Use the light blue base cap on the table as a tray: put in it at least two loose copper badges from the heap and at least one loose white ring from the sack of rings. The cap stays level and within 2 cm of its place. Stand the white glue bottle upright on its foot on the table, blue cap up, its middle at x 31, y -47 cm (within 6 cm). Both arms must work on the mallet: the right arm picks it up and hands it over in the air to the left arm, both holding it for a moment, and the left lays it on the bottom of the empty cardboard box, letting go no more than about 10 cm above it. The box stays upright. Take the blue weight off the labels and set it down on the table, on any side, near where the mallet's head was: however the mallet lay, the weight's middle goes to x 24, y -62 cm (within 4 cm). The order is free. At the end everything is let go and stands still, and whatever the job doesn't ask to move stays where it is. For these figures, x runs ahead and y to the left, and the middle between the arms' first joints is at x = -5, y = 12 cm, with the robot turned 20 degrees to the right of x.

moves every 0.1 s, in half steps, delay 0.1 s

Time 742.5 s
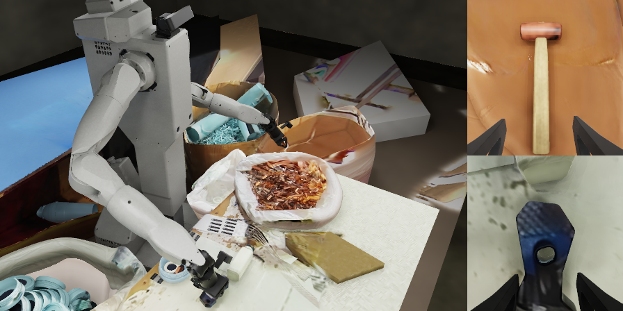C535 R489796485519594529580502440050e392702520 L576839778552583519534501406059e445760774

R498522488
R493518488
R493518492
R494520494
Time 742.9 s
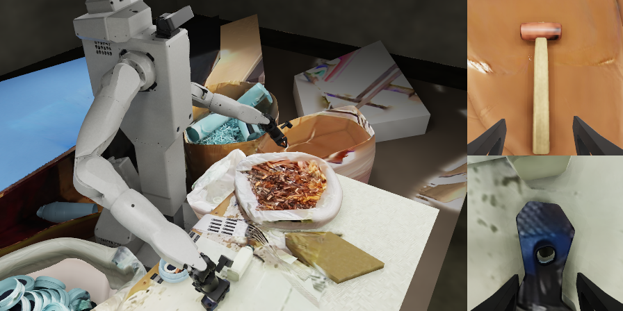C535 R490799485520594529580502440050e394705520 L576839778552583519534501406059e445760774

R494522496
R495522498
R494518496
R494516496501500502526
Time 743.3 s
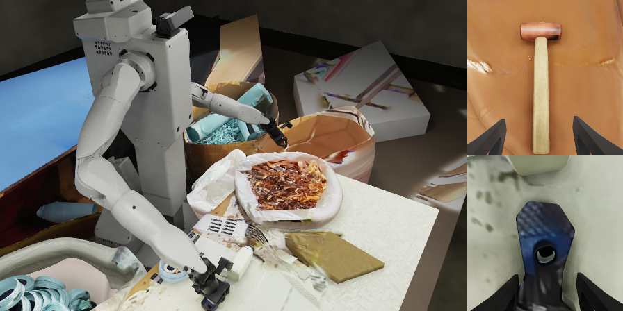C535 R490801484520593530580502441050e395706521 L576839778552583519534501406059e445760774

R494514494499502503526
R492514495499502503522
R489514498499502503505
R485516499
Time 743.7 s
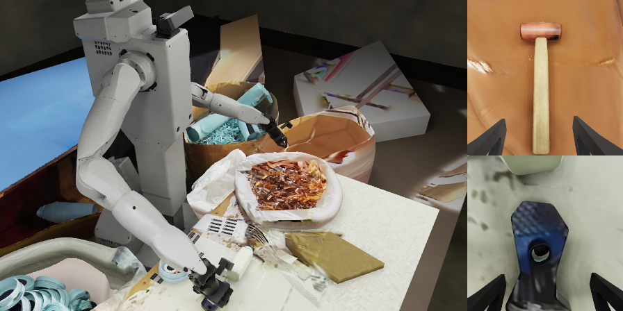C535 R491801483521593530580501441074e396706521 L576839778552583519534501406059e445760774

R485516499
R489512500
R492510501
R493506498
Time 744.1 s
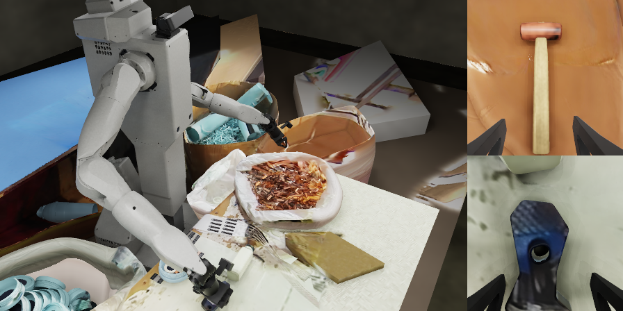C535 R491802483521593529580501440074e396706521 L576839778552583519534501406059e445760774

R497502499
hold
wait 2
R501464502
R502426506499498503500
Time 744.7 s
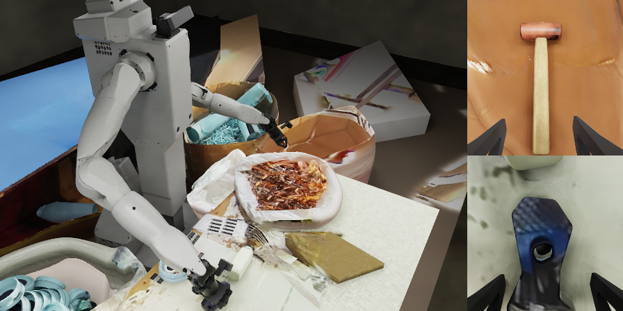C535 R490802484520593529580502440074e395705521 L576839778552583519534501406059e445760774

R515414524493494505508
R531412531484494504508
R539444554482492504500
R542474570484490508500
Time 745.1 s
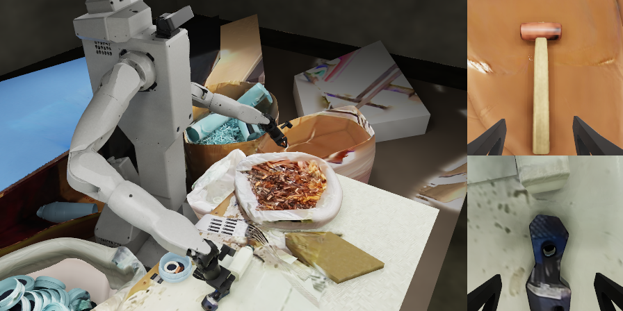C535 R492788488515596523581501441081e391699519 L576839778552583519534501406059e445760774

R539492573484490510500
R540496575484490510500
R544492573484490508500
R547490570483490506500
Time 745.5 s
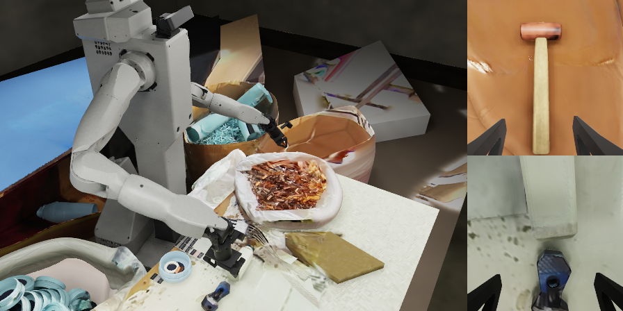C535 R498787501507599511584500445081e394700519 L576839778552583519534501406059e445760774

R545490571484490508500
R542490568486490507500
R540492562488490507500e536528510
R532492548491492503500e529524511
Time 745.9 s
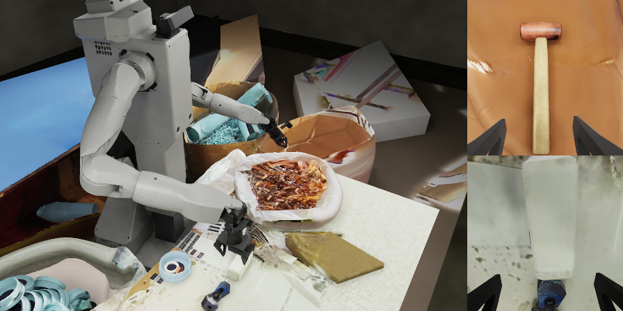C535 R506785513500600499587499450081e401703520 L576839778552583519534501406059e445760774

R525498540492496503500
R513504536494496506500
R516498526495496504500
R518492521496496499500
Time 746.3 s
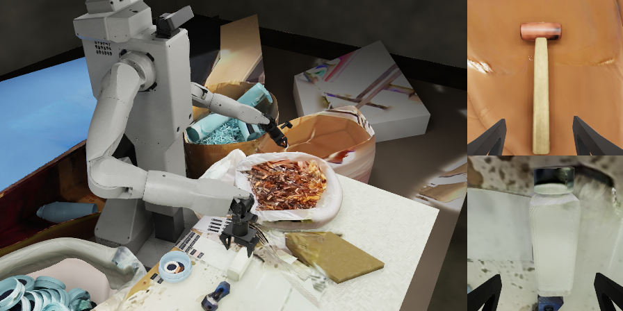C535 R509786520496600493588500453081e406706521 L576839778552583519534501406059e445760774

R518490519496496499500
R513494519
R511496517497498503500
R511496517496498501500
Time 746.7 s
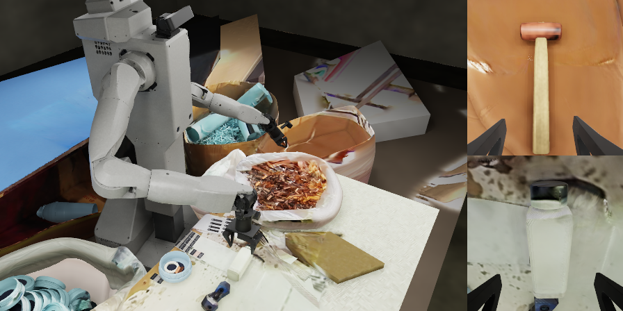C535 R511785522495599490589500454081e408707522 L576839778552583519534501406059e445760774

R513494519496496501500
R509494512
R505496507
R503496503
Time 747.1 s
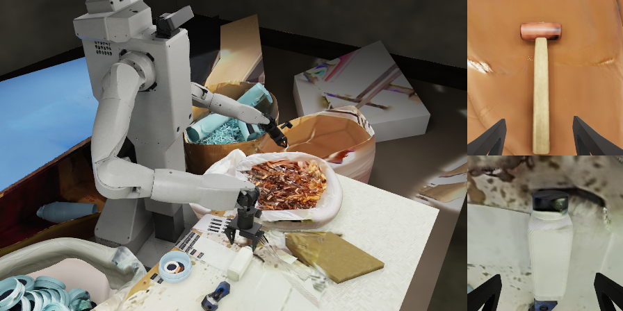C535 R513785525494599488589500455081e410708522 L576839778552583519534501406059e445760774

R503498503
R503498501
R501496502
hold
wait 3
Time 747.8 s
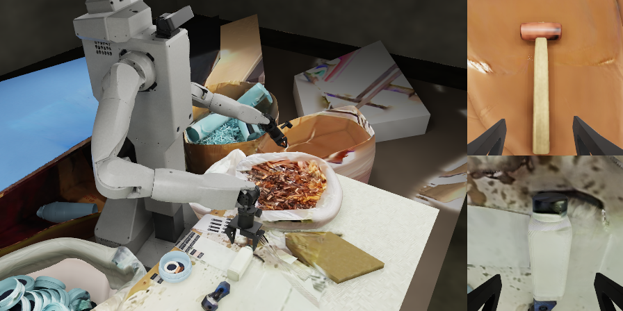C535 R513784525494599488590500456081e411708522 L576839778552583519534501406059e445760774

hold
R498530494
R497558486
R493574486
R485570493501502502500
R489554498
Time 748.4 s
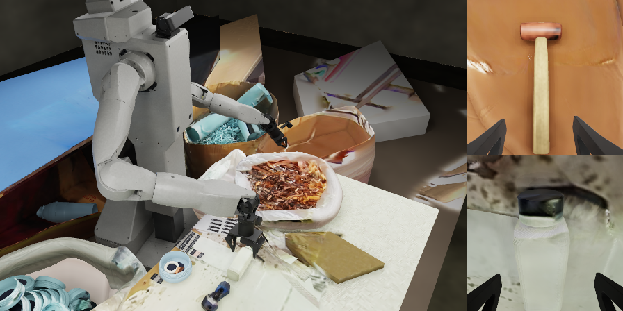C535 R513793522495599487589498455081e411711523 L576839778552583519534501406059e445760774

R496540499
R498534501
R501520502503500501460
R499510503503500501460
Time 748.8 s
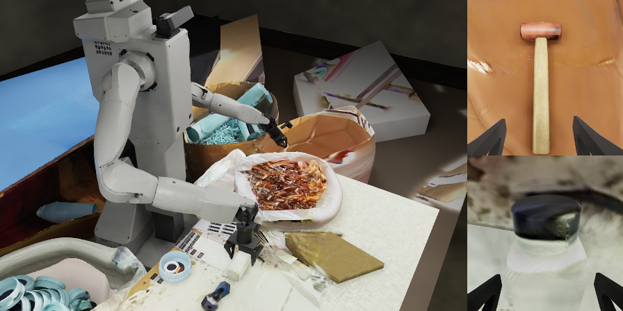C535 R512800522495599487589499455074e411714525 L576839778552583519534501406059e445760774

R499504503502500499460
R498504501502500499460
R496504501500500500460
R499504503500500500460
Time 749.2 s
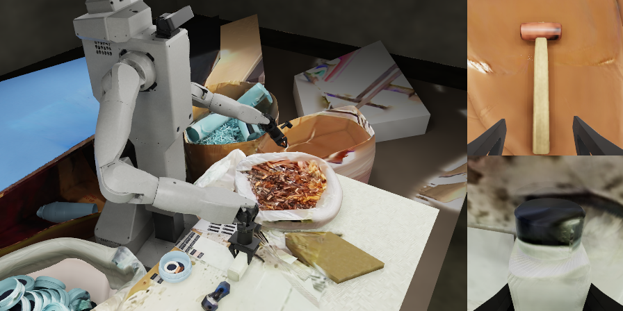C535 R512800522495599487589499455047e412714525 L576839778552583519534501406059e445760774

R498468501
R498432501
R498430501
R510436486
